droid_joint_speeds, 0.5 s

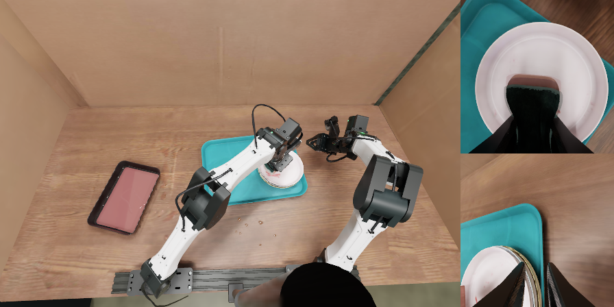R joints -20 119 81 -29 -40 -6, 471 -308 93, 51 49 -71, 7 -84 -54, 22. L joints -47 138 127 -57 1 2, 383 -159 108, 24 -28 -93, -76 -65 0, 30. Camera -1 37 847, 50 -2 -87, -3 -100 1

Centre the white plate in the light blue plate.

[0.00, 0.00, 0.00, 0.00, 0.00, 0.00, 0.75, 0.00, 0.16, 0.22, -0.03, 0.00, 0.00, 0.71]
